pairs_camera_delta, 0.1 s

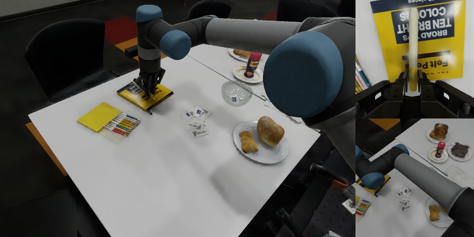R -105 -103 873, -7 71 70, 72 -45 53, 15. Camera 608, 7 -70 -71

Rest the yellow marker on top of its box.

position x=-6 y=-8 z=+7 rotation rx=+0.1 ry=-0.1 rz=+0.1 grip=-10
